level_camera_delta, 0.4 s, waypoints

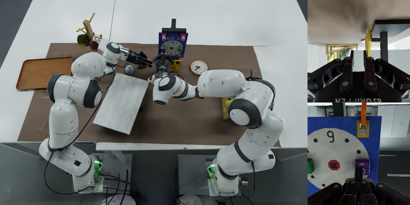R 57 900 788, 8 -2 100, -100 -1 8, 1. L -27 1033 798, 88 47 -7, 8 -1 100, 24. Camera 1145, 0 90 44, 100 0 0

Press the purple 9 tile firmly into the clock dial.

R496502517501498501499 L499501500500499501499
